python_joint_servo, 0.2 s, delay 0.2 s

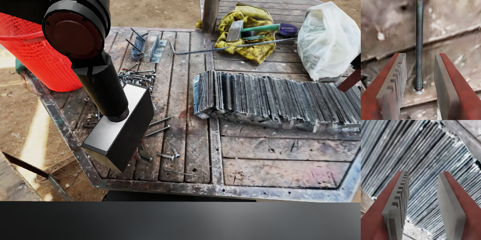R joints 66 77 -61 -88 -23 -77 -6, 393 -382 140, 1 1 -100, -57 82 0, 20. L joints -51 90 24 -103 39 -65 30, 272 99 30, 0 -1 -100, 94 -34 0, 19. Torso joints 132. Base. Head 0 57. Camera 109 0 417, 55 0 -84, 0 -100 1
right.servo_j([1.149, 1.344, -1.063, -1.531, -0.397, -1.337, -0.107])
right.gripper.move(0.020)
left.servo_j([-0.890, 1.575, 0.415, -1.796, 0.688, -1.127, 0.523])
left.gripper.move(0.019)
torso.move(0.132)
base.move(0.000, 0.000, 0.000)
head.move(0.000, 1.000)

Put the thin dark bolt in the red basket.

right.gripper.move(0.018)
left.servo_j([-0.888, 1.567, 0.420, -1.806, 0.695, -1.124, 0.519])
left.gripper.move(0.020)
head.move(0.000, 0.999)
